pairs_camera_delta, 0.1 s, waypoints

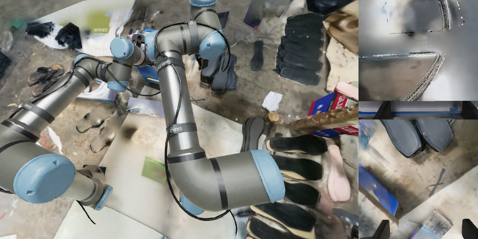R 76 -272 730, 4 24 97, 50 84 -23, 87. L -160 -309 845, 16 -20 97, 96 26 -11, 87. Camera 980, -5 -23 -97

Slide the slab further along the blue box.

R: position x=+3 y=+4 z=-3 rotation rx=+0.2 ry=+0.1 rz=-0.1 grip=+1 | L: position x=+5 y=-15 z=+3 rotation rx=-0.5 ry=+0.2 rz=+0.5 grip=+1
